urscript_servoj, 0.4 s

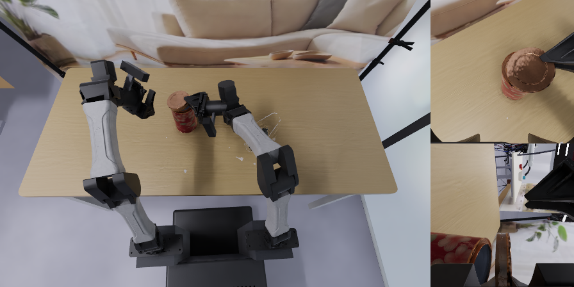R joints 19 119 95 -4 -58 -112, 508 81 216, 17 96 -24, 7 23 97, 17. L joints 9 117 133 -76 29 39, 452 232 244, 51 -42 -75, -62 -79 2, 65. Camera -6 5 905, 42 -3 -91, -5 -100 1
servoj([0.3259, 2.0720, 1.6531, -0.0627, -1.0132, -1.9590]) # right
rq_move(196) # right
servoj([0.1487, 2.0459, 2.3217, -1.3205, 0.5113, 0.6733]) # left
rq_move(32) # left

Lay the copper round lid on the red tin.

servoj([0.3226, 2.0883, 1.6885, -0.0442, -0.9961, -1.9720]) # right
rq_move(255) # right
rq_move(31) # left
